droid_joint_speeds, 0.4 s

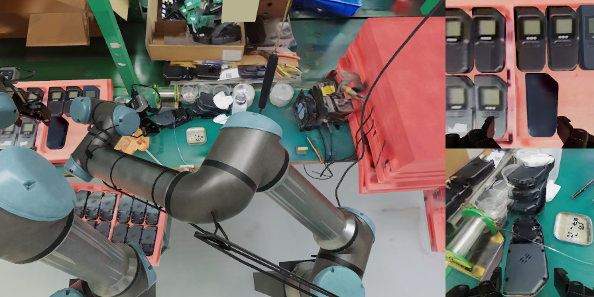R joints -31 -143 -64 -87 57 -41, 592 137 55, 28 -57 -77, -94 -33 -10, 67. L joints -57 -106 -105 -59 90 -145, 537 503 165, 0 0 -100, -2 -100 0, 80. Camera 69 -2 1035, 37 -8 -92, -8 -100 5

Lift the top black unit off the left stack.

[-0.01, -0.01, -0.02, 0.03, 0.00, -0.01, 0.23, 0.00, 0.00, 0.00, 0.00, 0.00, 0.00, 0.09]
